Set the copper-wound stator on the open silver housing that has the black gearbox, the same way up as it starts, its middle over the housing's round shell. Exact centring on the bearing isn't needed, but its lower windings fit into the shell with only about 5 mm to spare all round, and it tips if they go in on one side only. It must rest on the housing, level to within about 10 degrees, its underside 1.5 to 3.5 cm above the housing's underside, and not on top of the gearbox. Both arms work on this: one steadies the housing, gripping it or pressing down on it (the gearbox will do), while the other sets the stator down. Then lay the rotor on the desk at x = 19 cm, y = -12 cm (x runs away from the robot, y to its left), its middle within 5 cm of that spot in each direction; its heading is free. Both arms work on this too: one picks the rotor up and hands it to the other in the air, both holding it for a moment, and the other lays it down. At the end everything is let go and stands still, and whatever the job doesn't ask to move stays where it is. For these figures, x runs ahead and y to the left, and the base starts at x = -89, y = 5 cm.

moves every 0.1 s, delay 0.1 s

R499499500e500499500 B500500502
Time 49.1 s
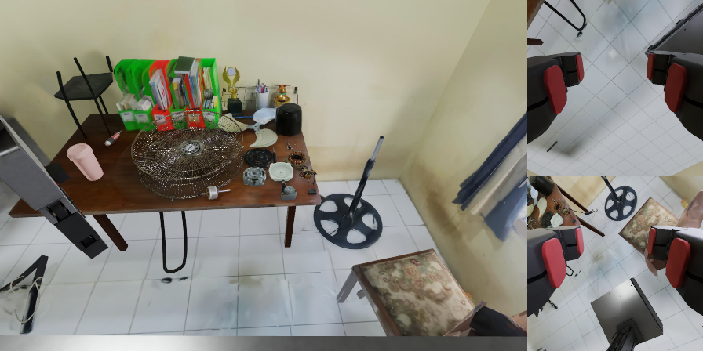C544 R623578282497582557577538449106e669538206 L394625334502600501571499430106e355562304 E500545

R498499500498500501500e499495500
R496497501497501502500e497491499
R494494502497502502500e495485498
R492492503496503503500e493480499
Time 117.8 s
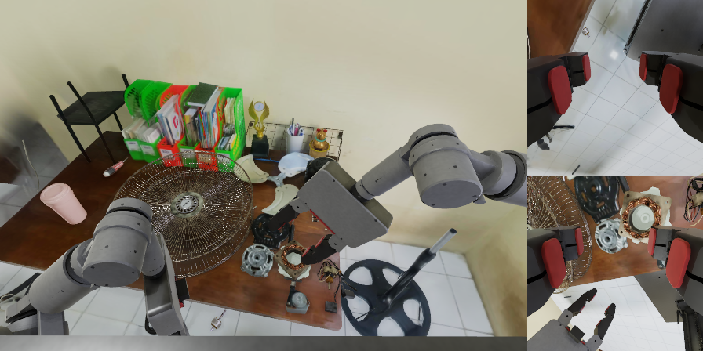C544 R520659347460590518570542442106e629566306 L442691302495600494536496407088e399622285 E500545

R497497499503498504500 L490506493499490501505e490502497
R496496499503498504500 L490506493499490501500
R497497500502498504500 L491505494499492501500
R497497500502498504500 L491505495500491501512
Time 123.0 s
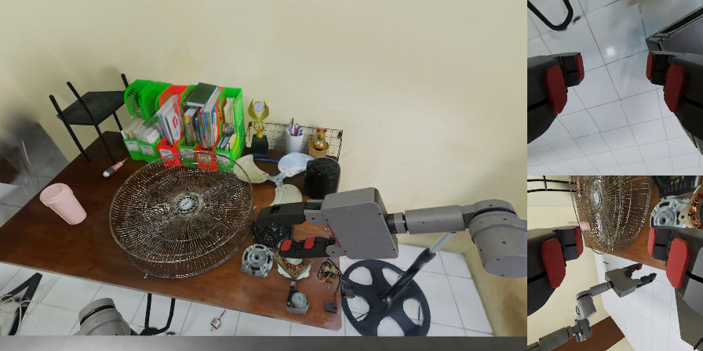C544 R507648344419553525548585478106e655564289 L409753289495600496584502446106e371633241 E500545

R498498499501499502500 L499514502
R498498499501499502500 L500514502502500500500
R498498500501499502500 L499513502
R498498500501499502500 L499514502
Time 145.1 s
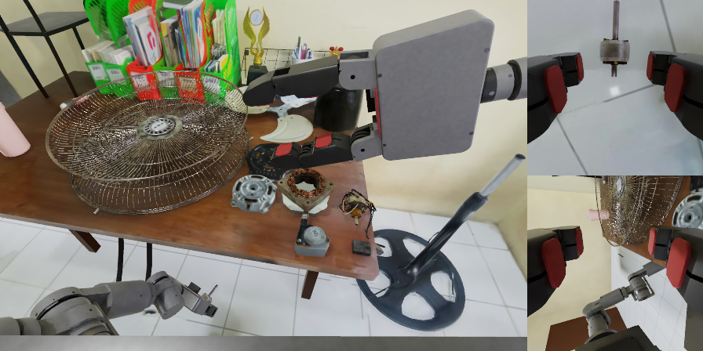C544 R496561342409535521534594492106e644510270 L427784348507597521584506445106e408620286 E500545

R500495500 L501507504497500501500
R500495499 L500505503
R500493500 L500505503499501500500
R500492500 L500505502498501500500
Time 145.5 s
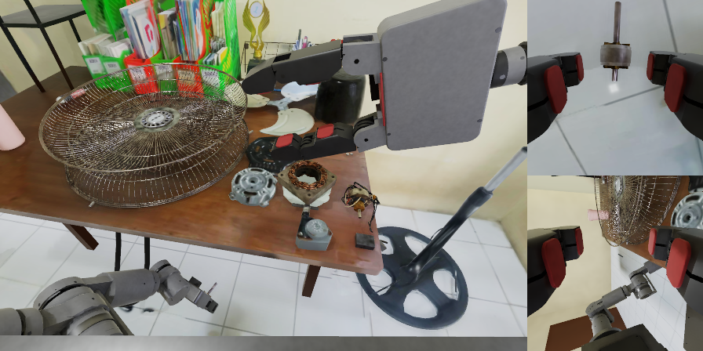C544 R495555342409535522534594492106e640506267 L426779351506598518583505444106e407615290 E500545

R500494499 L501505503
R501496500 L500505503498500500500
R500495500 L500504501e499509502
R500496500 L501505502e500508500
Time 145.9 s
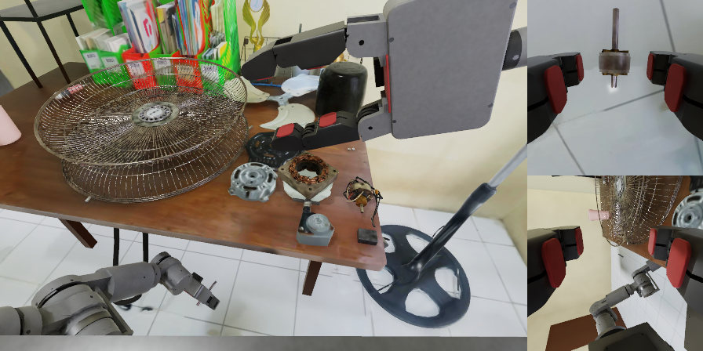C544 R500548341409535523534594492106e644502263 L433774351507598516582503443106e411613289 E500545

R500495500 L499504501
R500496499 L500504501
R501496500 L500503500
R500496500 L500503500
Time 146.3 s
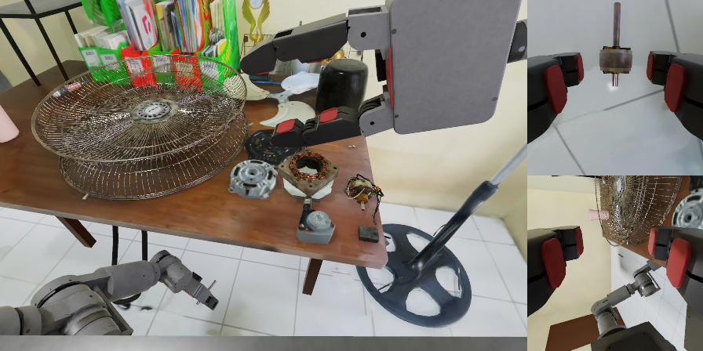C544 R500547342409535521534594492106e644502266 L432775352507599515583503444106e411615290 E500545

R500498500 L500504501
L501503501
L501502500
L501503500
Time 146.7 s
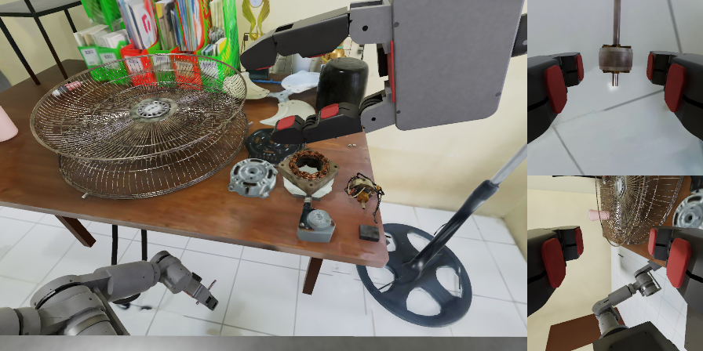C544 R500546342409535521534594492106e644501265 L432775351506599515583503445106e411615290 E500545

L500503500
L500503500
L500503501
L500503501
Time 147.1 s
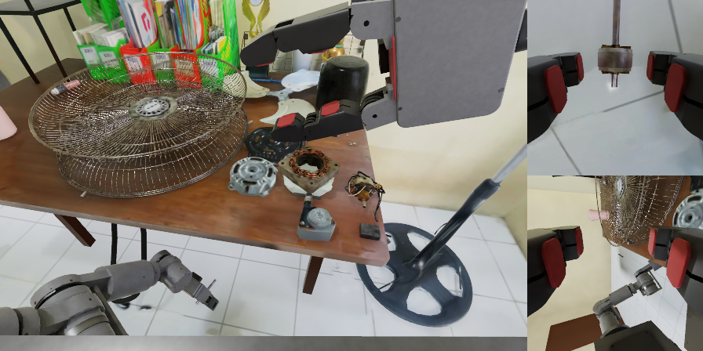C544 R500545342409535521534594492106e643501265 L432775351506599515583503445106e411615290 E500545

L500503500
L500503500
L500502501
hold
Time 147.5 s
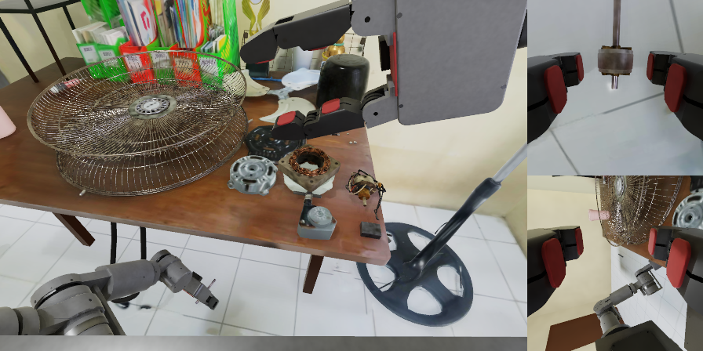C544 R501544341409535521534594492106e644501264 L433775350506599515583503445106e412615289 E500545

hold
hold
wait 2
L500501500500500500460
L500500500500500500460
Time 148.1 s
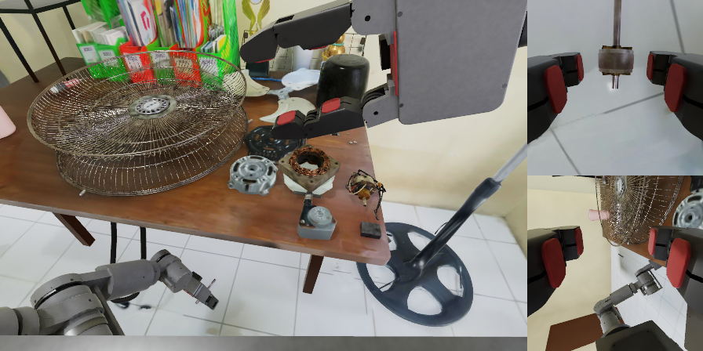C544 R501544341409535521534594492106e644501264 L433775350506599515583503445088e412615289 E500545

L500500500500500500460
L500501500500500500460
L500501500500500500460
L500500500500500500478
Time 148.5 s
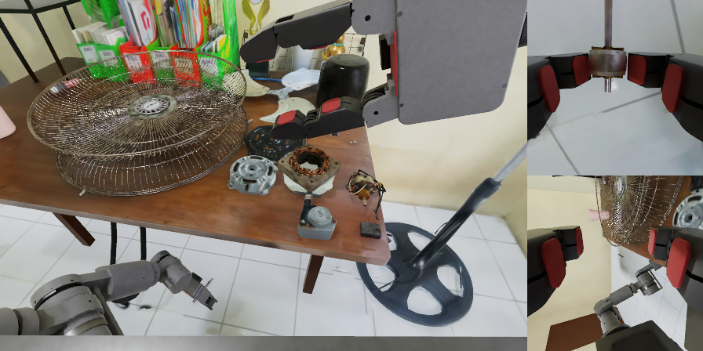C544 R501544341409535521534594492106e644501264 L433776349506599514583503445027e412615289 E500545

L500500500500500500490
L500500500500500500493
L500500500500500500493
L500501500500500500493
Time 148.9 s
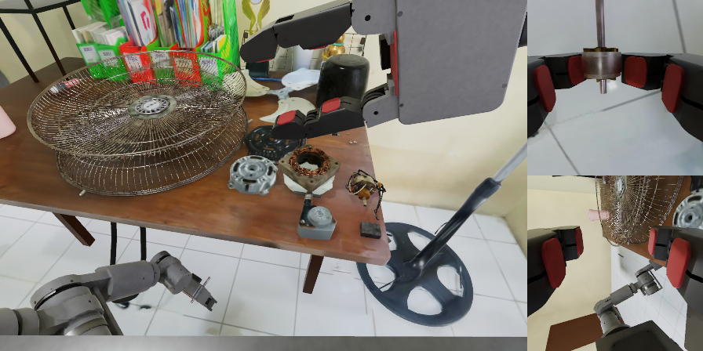C544 R501544341409535521534594492106e644501264 L432776349506599514583503445018e413614290 E500545

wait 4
L499486498502500500493
L498473496503500500493
L505461490504502499493e531430532
L503461485504502499491e511443518
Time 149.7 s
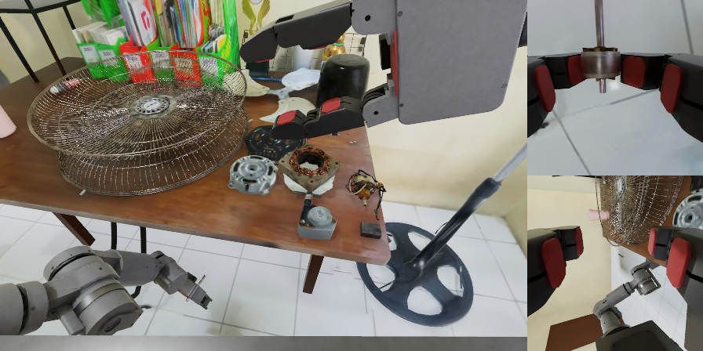C544 R501544341409535521534594492106e644500264 L429771348505599516584504446020e420601297 E500545

R500498501 L501467488502503497491
L497483491501502499491
R500504500e511486513 L501494501504499502491e502499483
R500506499e514482516 L497489492502500500491e502491482
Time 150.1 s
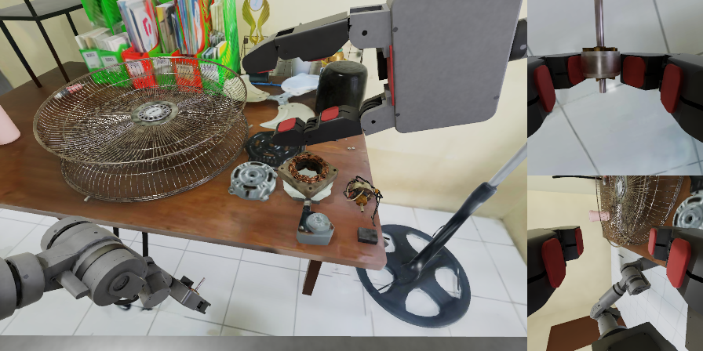C544 R500546341409535523534594492106e643500262 L428764343509598517582502443020e421588303 E500545

R500503500e514480518 L497488488503499502491e503491478
R500502500e514481518 L495485487503501500491e502486481
R500504499e514483519 L497489487505501501491e503492476
R500507500e514485520 L495485487505498502491e502486479
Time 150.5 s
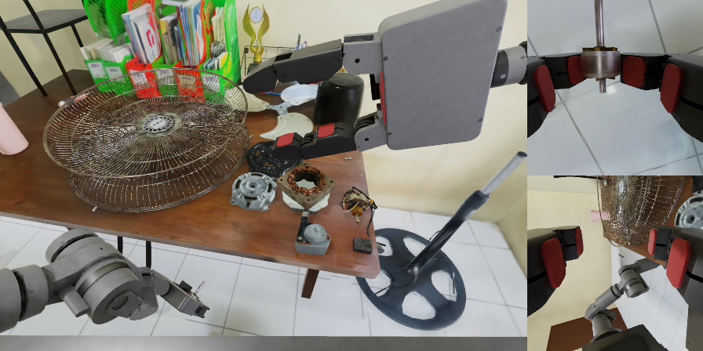C544 R497556342409535522534594492106e643506268 L423770342511598518582502443020e418595301 E500545

R500508500e511491517 L493479478505499502491e499475494
R500509499e509496513 L492475477505498502491e498471502
R500509499e507500509 L489476474504497502491e492472509
R500510499e506503508 L486474471503498501491e485473512
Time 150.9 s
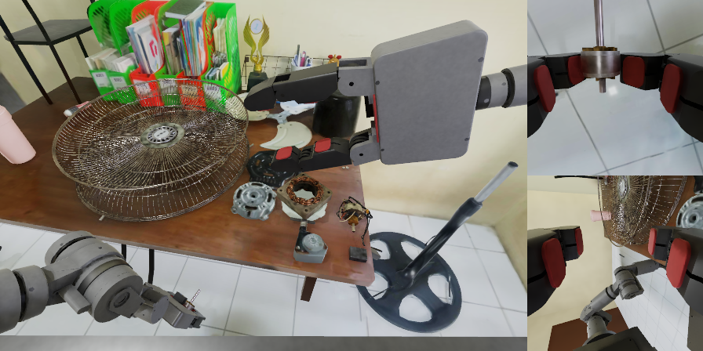C544 R504564340409535522534594491106e652511268 L428772332511597523582504443020e425596300 E500545

R500510499e505502508 L489474480
R500507500e504500507 L490477480502500499491
R500503500e504499506 L496486491e485491503
Re504498505 L499496499e490496499
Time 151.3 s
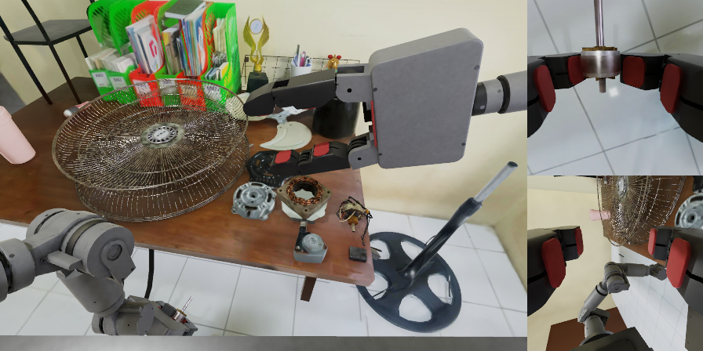C544 R504566340409535522534594492106e652512269 L424763322511596525582505443021e420588305 E500545

Re503497505
Re503497505
Re503497505
Re503497505
Re503496505
Re503496504
Re503497505
L500503502e502503498
L500513505499499499491e501511495
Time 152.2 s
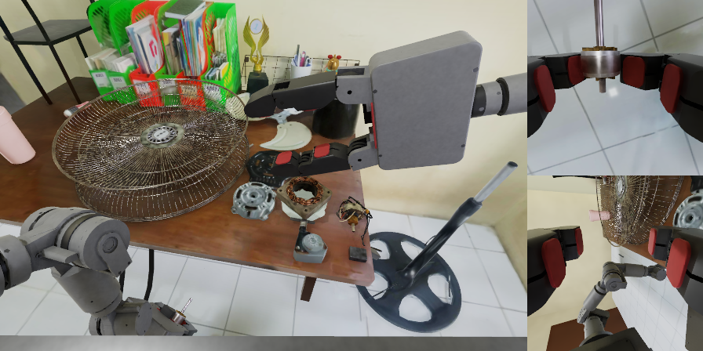C544 R504567340409535522534594492106e653513269 L424763321511596525582505444021e418589305 E500545

L501525506498499498491e499521491
L502533504497499497491e498529486
L504537500496500498491e498533483
L505536497496502499491e498533481
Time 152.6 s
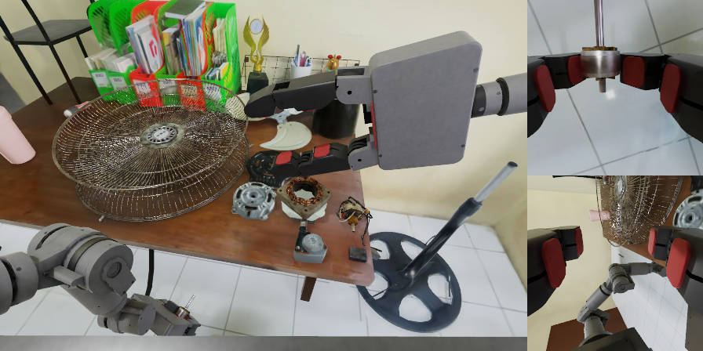C544 R504567340409535522534594492106e653513269 L425773327514596524584501445021e418597301 E500545

L505531493496502499491e499529480
L506524493497502500491e499523483
L504514493498502501491e499513489
L501505496e500504496
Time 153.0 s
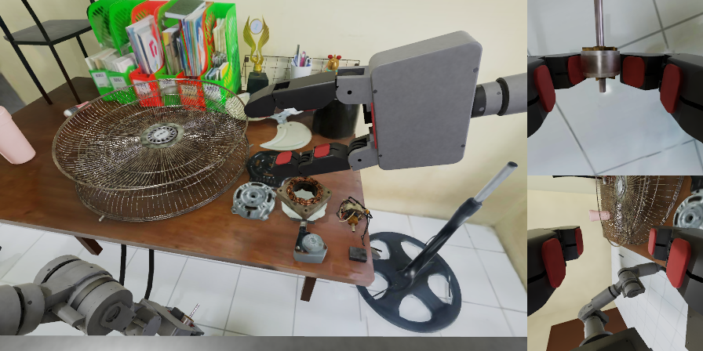C544 R504567340409535522534594492106e653513269 L427785323515597518582498443021e417608294 E500545

hold
hold
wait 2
L500500500e497500500
L501501501e496502499
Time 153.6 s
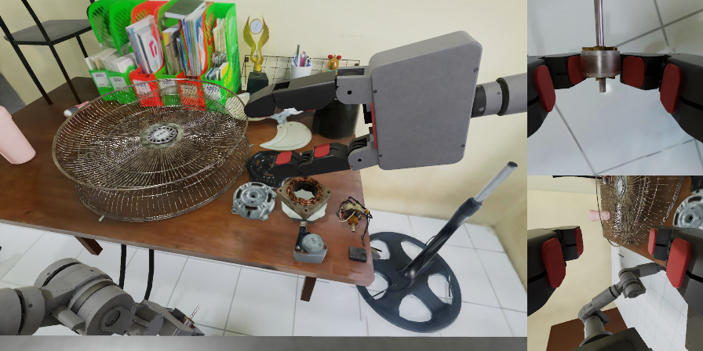C544 R504567340409535522534594492106e653513269 L427786322514597517582498442021e417609293 E500545

L502503503e497504497
L503505504499500499491e496507495
L504507503e495509493
L503508504e496510491
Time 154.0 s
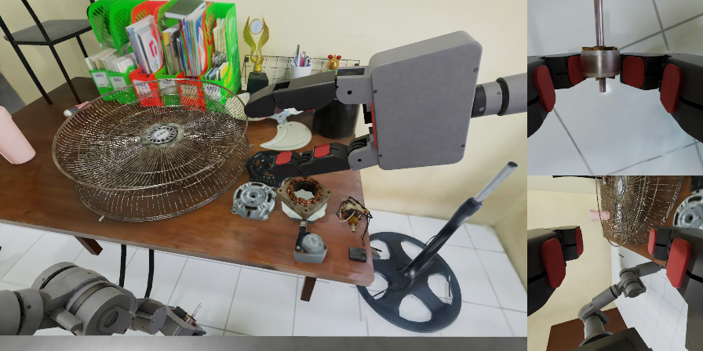C544 R504567340409535522534594492106e653513269 L428787325515597517582497443021e415611292 E500545

L504508505e495512490
L504508504e492513488
L503508504e490514487
L502507506e488515485
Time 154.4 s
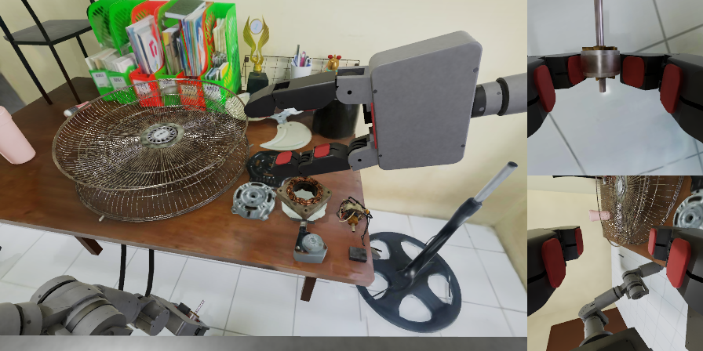C544 R504567340409535522534594492106e653513269 L431790329516597518582497443021e414616287 E500545

L501506505500501500491e489515483
L500504504e491515482
L499503502e491515481
L499501502500501500491e490515481
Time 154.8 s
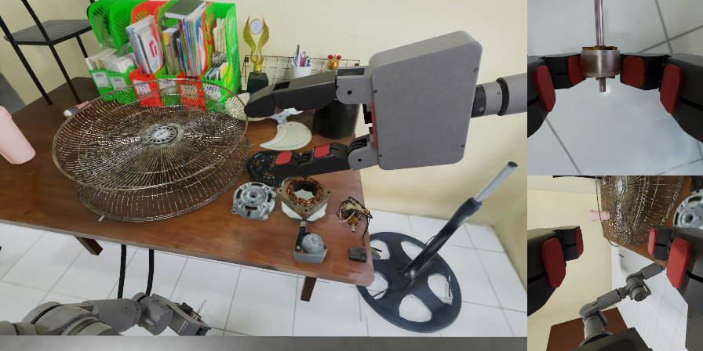C544 R504567340409535522534594492106e653513269 L432793330515597517582497442021e409624279 E500545

L498499501e488514480
L498496500500501501491e486515477
L497494496e487514474
L495491495500501502491e488512476
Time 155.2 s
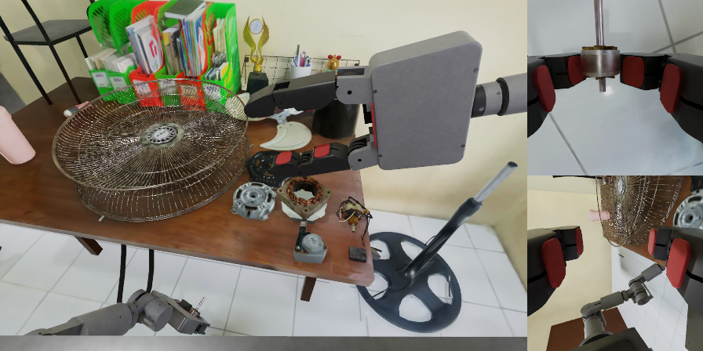C544 R504567340409535522534594492106e653513269 L430791333515597518581499442021e405630269 E500545

L495488495e489510475
L494486493e489509475
L493483491500501502491e489508474
L493481491e489507473
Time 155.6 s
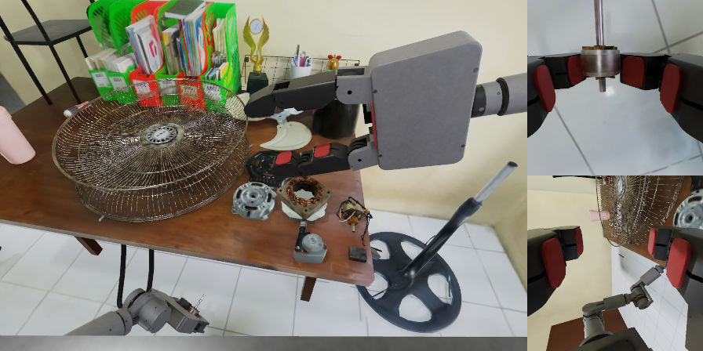C544 R504567340409535522534594492106e653513269 L429785332513597519581501442021e400634258 E500545

L493480488e490506473
L493478487500500501491e490505473
L492477486e490504473
L492476485500500502491e490502475
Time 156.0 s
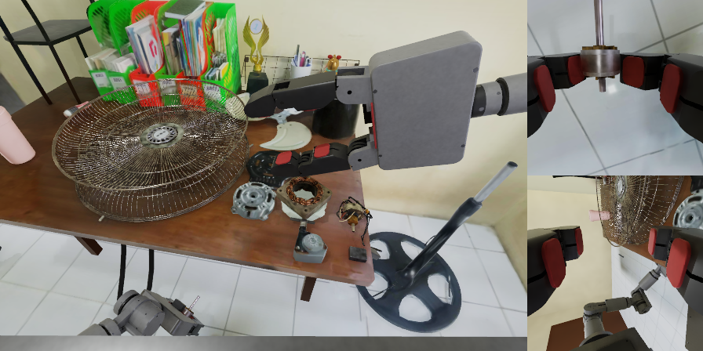C544 R504567340409535522534594492106e653513269 L427776328511597520582503442021e396637247 E500545

L493476485e490501476
L493477485e491500477
L493478484500500500491e492500478
L494478485500499501491e492499480
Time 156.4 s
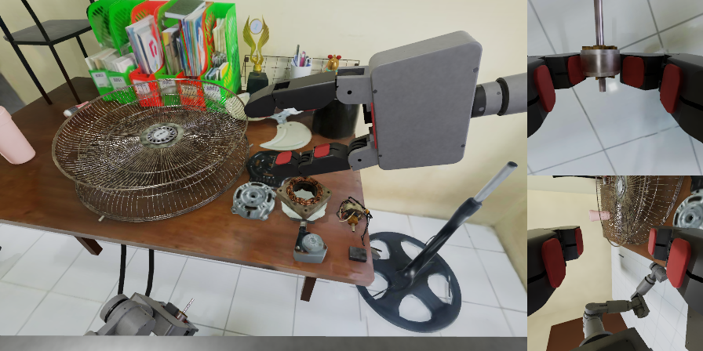C544 R504567340409535522534594492106e653513269 L424766322509598520582504443021e392638237 E500545

L494480486e493499483
L495482488e495498485
L495485490500500500491e495498487
L496488491e495498489
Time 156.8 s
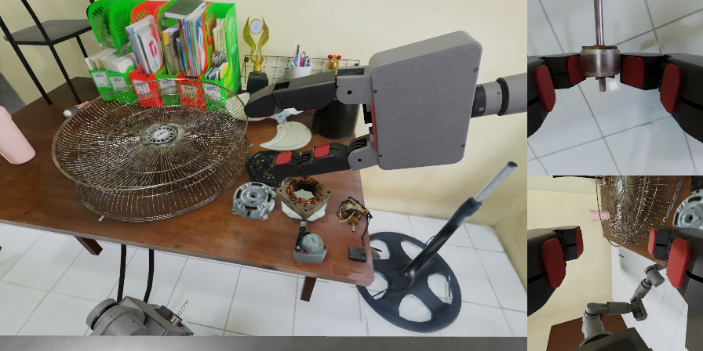C544 R504567340409535522534594492106e653513269 L422758317508598521583505444021e390637230 E500545

L496492493e497499493
L499495496e498499496
L499498498e499499499
hold
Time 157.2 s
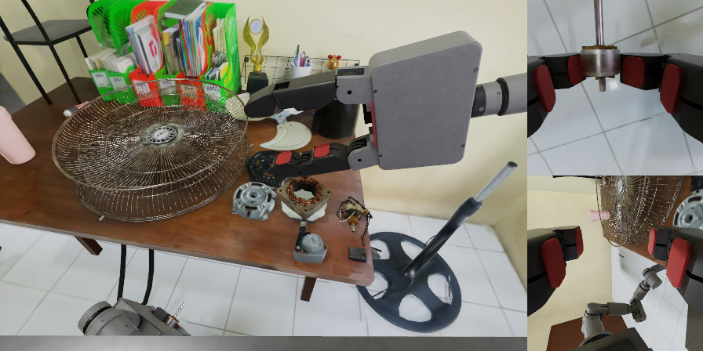C544 R504567340409535522534594492106e653513269 L421755315507598521583505445021e389637228 E500545

hold
hold
hold
hold
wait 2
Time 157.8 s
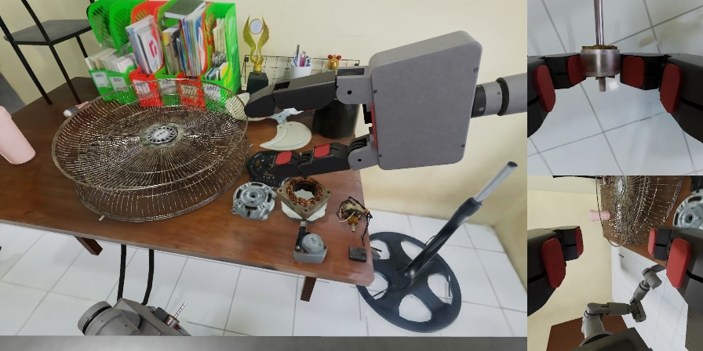C544 R504567340409535522534594492106e653513269 L421755314508598520583505444021e389637227 E500545

hold
L497483489499499500491
L493468479498499500491
L490464474497500500491
L490465473497500501491
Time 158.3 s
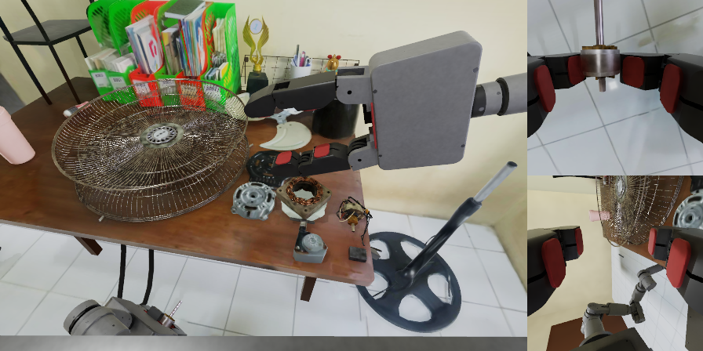C544 R504567340409535522534594492106e653513269 L419745311508598520584505445021e388636224 E500545

L492464474497500501491
L493464485497500502490
L496479485499500500490e573478477
L499474485498500500490e629459486
